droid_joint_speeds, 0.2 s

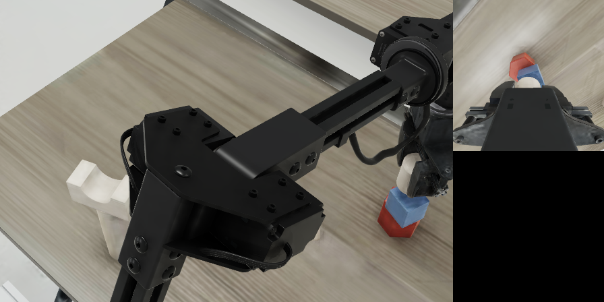R joints -2 26 -15 0 78 38, 399 -13 103, 0 -1 -100, -64 -76 0, 29. Camera -9 -154 595, 47 45 -76, 69 -72 0

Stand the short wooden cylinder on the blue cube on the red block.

[0.00, 0.00, 0.01, 0.00, -0.01, 0.00, 0.55]
